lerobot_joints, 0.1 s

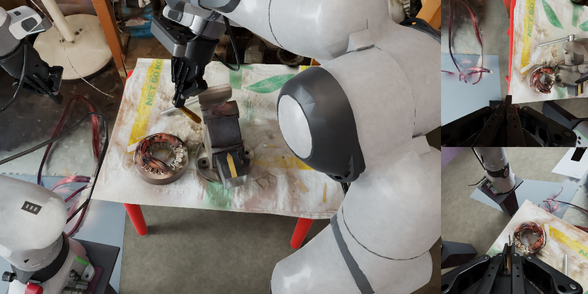R joints 27 4 7 -117 28 105 -108, 352 71 268, -43 28 -86, 74 66 -16, 8. L joints -5 -41 25 -158 -1 118 5, 321 361 250, 5 -30 -95, 17 -94 30, 0. Camera -225 -139 993, 54 11 -83, 19 -98 0
{"right_j1.pos": 26.9, "right_j2.pos": 3.7, "right_j3.pos": 6.9, "right_j4.pos": -116.9, "right_j5.pos": 28.3, "right_j6.pos": 105.4, "right_j7.pos": -107.6, "right_grip.pos": 9, "left_j1.pos": -4.7, "left_j2.pos": -40.5, "left_j3.pos": 25.4, "left_j4.pos": -157.9, "left_j5.pos": -1.1, "left_j6.pos": 118.3, "left_j7.pos": 4.7, "left_grip.pos": 0}

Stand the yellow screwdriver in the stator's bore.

{"right_j1.pos": 28.1, "right_j2.pos": 5.9, "right_j3.pos": 8.7, "right_j4.pos": -119.6, "right_j5.pos": 33.5, "right_j6.pos": 110.1, "right_j7.pos": -115.7, "right_grip.pos": 0, "left_j1.pos": -4.7, "left_j2.pos": -40.5, "left_j3.pos": 25.4, "left_j4.pos": -157.9, "left_j5.pos": -1.1, "left_j6.pos": 118.3, "left_j7.pos": 4.7, "left_grip.pos": 0}
